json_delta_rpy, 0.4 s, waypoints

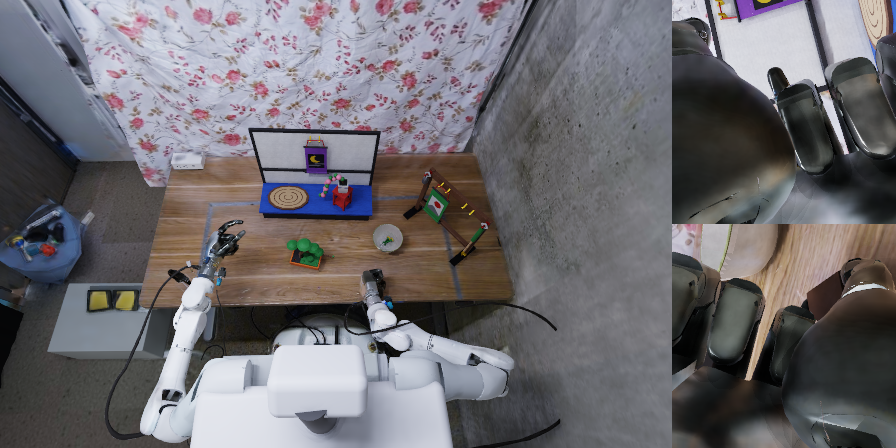R 410 -222 25, 48 -59 -65, -78 -63 1, 29, tips 1 -153 238, 1 -193 241, 9 -149 145, 31 -152 139, 49 -153 126. L 517 286 253, 43 -87 24, 83 28 -49, 53, tips -37 141 229, -38 207 227, -17 159 128, 3 162 122, 21 171 111. Camera -80 -21 1379, 48 -2 -88, -2 -100 1

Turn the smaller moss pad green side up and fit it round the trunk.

{"right": {"position": {"x": -1.8, "y": 90.0, "z": 20.3}, "rotation": {"roll": 15.6, "pitch": 1.1, "yaw": 0.0}, "grip": 0.17, "middle": {"middle_x": 0.0, "middle_y": 0.0, "middle_z": 0.1}}, "left": {"position": {"x": -87.4, "y": 24.4, "z": -39.0}, "rotation": {"roll": -15.7, "pitch": 22.1, "yaw": 3.8}, "grip": 0.42, "thumb": {"thumb_x": 2.7, "thumb_y": 6.6, "thumb_z": -1.4}, "index": {"index_x": 3.0, "index_y": -8.1, "index_z": -1.1}, "middle": {"middle_x": 0.0, "middle_y": 0.0, "middle_z": 0.1}}}
